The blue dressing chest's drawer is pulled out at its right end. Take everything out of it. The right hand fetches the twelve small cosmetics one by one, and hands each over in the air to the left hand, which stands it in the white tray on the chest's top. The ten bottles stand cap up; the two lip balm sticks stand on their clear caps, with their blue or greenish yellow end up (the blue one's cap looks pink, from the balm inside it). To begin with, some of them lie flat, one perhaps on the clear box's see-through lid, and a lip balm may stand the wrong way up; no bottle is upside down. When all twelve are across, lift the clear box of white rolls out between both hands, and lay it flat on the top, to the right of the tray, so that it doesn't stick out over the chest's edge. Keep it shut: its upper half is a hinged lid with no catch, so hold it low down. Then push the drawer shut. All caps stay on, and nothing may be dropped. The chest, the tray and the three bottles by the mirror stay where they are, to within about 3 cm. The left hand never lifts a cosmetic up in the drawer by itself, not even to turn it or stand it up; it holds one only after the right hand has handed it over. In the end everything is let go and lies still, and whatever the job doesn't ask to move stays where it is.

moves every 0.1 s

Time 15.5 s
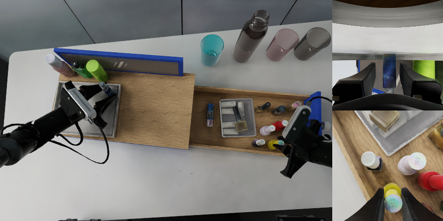C577 R566678265465591523557501582018 L448660302568541561433500574037

R499486502501500502495 L490492493
R500466502502499502505 L481481482
R501449502504497502500 L474470473502501500500
R501437498504493501500 L481468464502503501500
R499433492503489501500 L492471459501506502500
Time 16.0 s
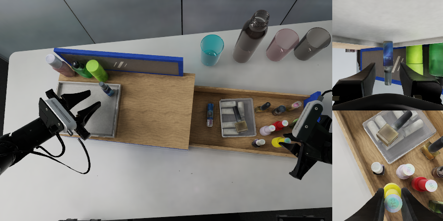C577 R565663265461589524552500585018 L439652293567542562432499574037

R480443497503482501500 L519483458499512504508
R462454503503477501500 L541493459497516507508
R442469512504475501500 L560502462497520509500
R431477517505475502500 L568507465498521512500
R424486521506480504500 L570507471502521514508
